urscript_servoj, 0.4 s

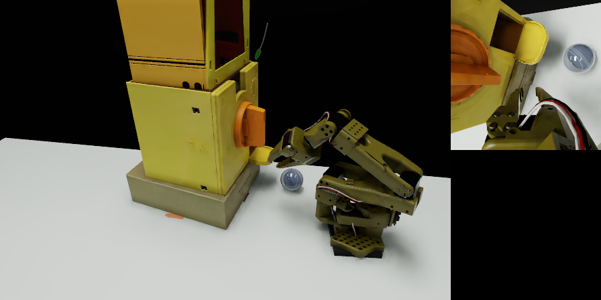R joints 34 -87 61 72 33, 125 -80 111, 56 -40 -73, -81 -8 -58, 16. Camera 141 453 446, 13 -86 -50, -99 -12 -5
servoj([0.5970, -1.5106, 1.0697, 1.2605, 0.5803])
rq_move(219)

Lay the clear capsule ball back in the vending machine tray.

servoj([1.0230, -1.0434, 0.9798, 1.2803, 1.2108])
rq_move(129)
